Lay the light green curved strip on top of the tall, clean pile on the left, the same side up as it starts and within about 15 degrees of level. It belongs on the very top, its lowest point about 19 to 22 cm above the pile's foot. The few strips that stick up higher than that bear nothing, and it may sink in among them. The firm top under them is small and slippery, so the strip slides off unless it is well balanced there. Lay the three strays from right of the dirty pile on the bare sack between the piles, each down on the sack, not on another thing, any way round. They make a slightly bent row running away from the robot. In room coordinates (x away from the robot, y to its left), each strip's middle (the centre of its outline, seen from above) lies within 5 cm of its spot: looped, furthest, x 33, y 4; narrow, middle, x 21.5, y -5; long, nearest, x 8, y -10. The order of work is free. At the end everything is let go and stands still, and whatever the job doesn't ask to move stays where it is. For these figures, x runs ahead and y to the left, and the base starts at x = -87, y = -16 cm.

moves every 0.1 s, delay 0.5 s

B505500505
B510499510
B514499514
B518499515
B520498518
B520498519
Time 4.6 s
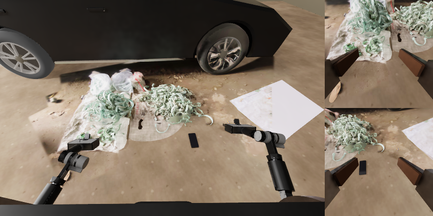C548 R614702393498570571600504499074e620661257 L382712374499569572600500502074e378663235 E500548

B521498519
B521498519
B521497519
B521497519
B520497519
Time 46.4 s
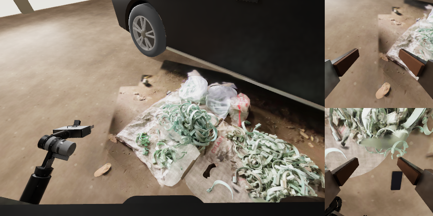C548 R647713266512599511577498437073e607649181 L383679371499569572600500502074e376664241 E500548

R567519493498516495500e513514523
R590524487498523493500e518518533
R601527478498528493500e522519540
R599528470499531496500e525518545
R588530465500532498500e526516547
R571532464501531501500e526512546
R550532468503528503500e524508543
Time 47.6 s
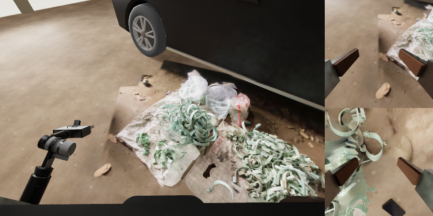C548 R716737245522597492509490401073e623660211 L383679371499569572600500502074e376664241 E500548

hold
hold
hold
R501506501500500501460
R502512503500499501460
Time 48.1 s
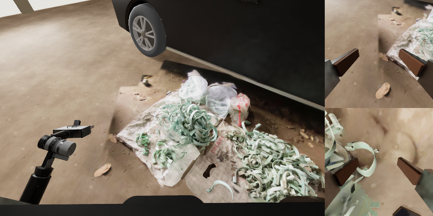C548 R721744241517598492492493401073e629661220 L383679371499569572600500502074e376664241 E500548

R502509503500499500479
R501509503500499500493
R502512503
R502509503500499500500
R501509502
R500512500
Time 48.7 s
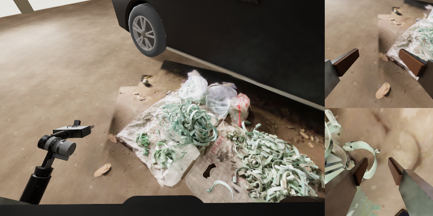C548 R721748242517598492493493400034e630661221 L383679371499569572600500502074e376664241 E500548

R500514500
R500508500
R500506500
R500509500
R499508501
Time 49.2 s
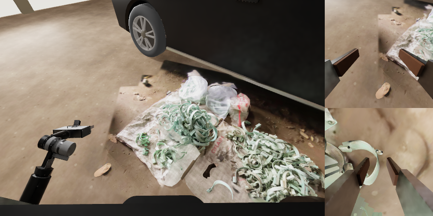C548 R722753243517598492494493400032e631661222 L383679371499569572600500502074e376664241 E500548

R500505501
R500502500500499500468
R500500500500499500468
R500500500500500500490
hold
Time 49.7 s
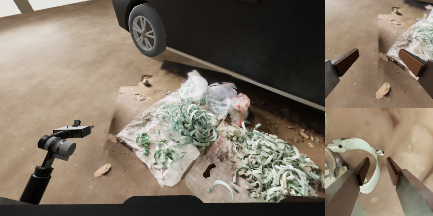C548 R722758243517598492494493400032e632661223 L383679371499569572600500502074e376664241 E500548

hold
hold
R499494501
R499489501
R495481505
